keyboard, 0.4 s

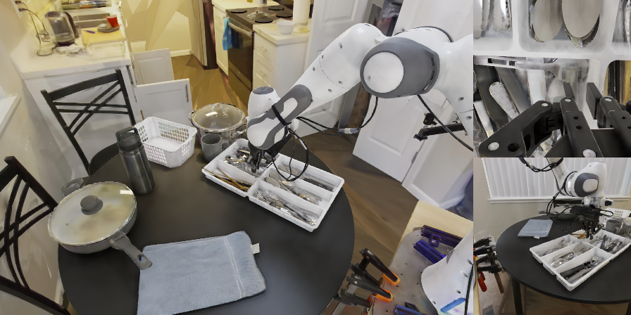R 67 720 812, -3 100 5, -56 2 -83, 20. Camera 785, -1 63 77, 100 1 0

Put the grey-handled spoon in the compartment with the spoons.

> d1
